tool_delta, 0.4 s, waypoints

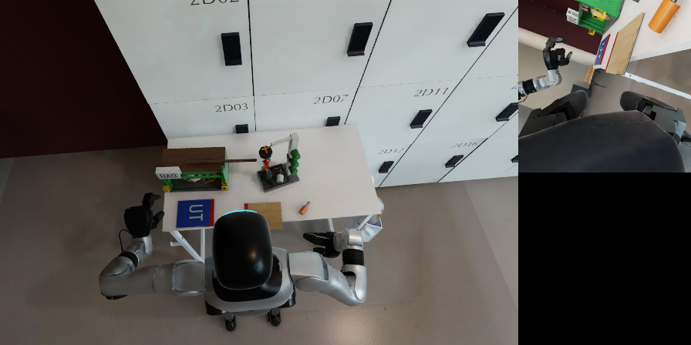R 137 1047 292, -96 11 26, 20 93 32, 34, tips -16 64 127, -17 107 125, -50 44 58. L -350 953 373, 33 61 72, -1 -76 65, 46, tips 12 56 125, 13 110 132, 46 41 54. Camera 1085, -2 89 46, 100 2 0

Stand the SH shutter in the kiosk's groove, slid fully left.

R509526548511498535496t500500500i500500500 L499498501500499500505t500500500i500500500
